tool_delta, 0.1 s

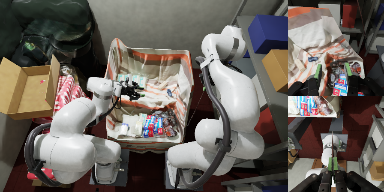R 353 799 520, -17 91 -37, 99 15 -8, 6. L -8 913 567, 89 43 11, 12 0 -99, 50. Camera 1240, 0 86 51, 100 0 0

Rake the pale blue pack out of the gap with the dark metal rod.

R506547520483503503495 L502502498500500500499
